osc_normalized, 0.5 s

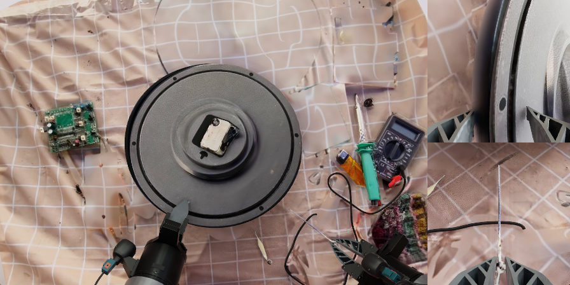R 208 -212 49, 40 50 -77, 77 -63 0, 6. L 265 50 75, 68 -25 -69, 66 -21 72, 38. Camera 302 -5 741, 13 1 -99, 0 -100 -1

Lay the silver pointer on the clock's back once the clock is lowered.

[-0.003, 0.004, -0.003, 0.000, 0.000, 0.000, 0.97, -0.013, 0.003, -0.072, -0.017, -0.050, -0.001, 0.76]
